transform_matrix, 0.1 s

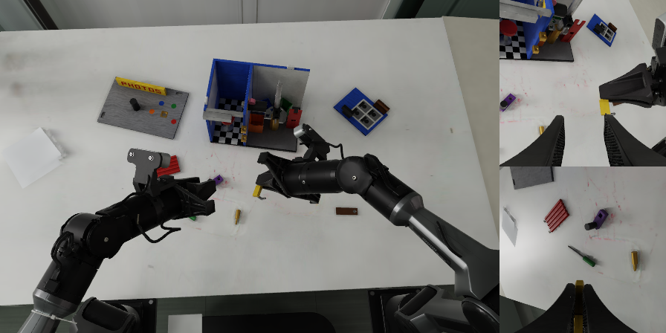R 255 -6 192, 21 66 -72, -30 -66 -69, 6. L 223 111 272, 50 -60 -62, -34 -80 50, 30. Camera 4 38 957, 35 -2 -94, -3 -100 1
right matrix: 0.930 -0.303 0.206 0.255 -0.361 -0.659 0.660 -0.006 -0.065 -0.689 -0.722 0.192; gripper: 0.006
left matrix: 0.797 -0.341 0.498 0.223 0.035 -0.797 -0.603 0.111 0.603 0.498 -0.623 0.272; gripper: 0.030

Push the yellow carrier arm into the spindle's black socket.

right matrix: 0.945 -0.236 0.225 0.260 -0.325 -0.623 0.711 -0.002 -0.027 -0.746 -0.666 0.221; gripper: 0.000
left matrix: 0.869 -0.301 0.392 0.216 0.035 -0.754 -0.656 0.087 0.493 0.584 -0.645 0.266
